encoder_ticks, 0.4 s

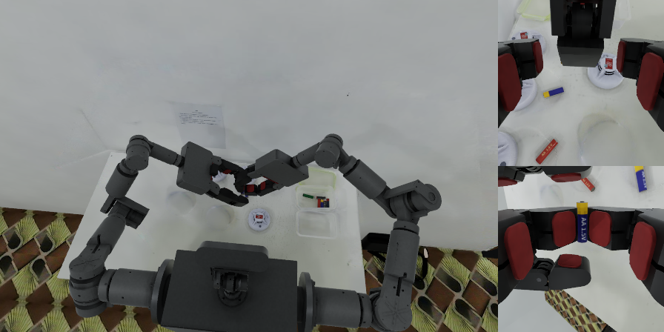R joints 7 75 17 -74 -68 -76 -123, 445 27 154, -3 65 -76, 4 -76 -65, 2. L joints -142 -82 121 -104 -71 94 18, 446 20 165, 4 -76 -64, -100 -6 0, 106. Camera -135 -40 1271, 53 4 -85, 9 -100 1
2126,2902,2247,1209,1278,1186,654,2,433,1111,3425,865,1239,3119,2247,106

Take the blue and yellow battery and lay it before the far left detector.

2129,2905,2248,1209,1278,1187,658,0,435,1110,3427,868,1242,3117,2249,66
